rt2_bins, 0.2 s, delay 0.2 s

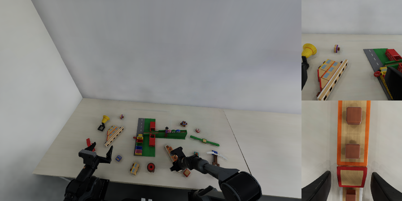R 175 -195 37, 21 12 -97, 51 -86 0, 50. L 170 272 214, 97 -11 -20, -11 -99 1, 100. Camera -93 -7 906, 69 4 -72, 10 -99 3

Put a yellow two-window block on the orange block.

0 127 127 148 130 124 128 126 133 127 125 130 146 126 25
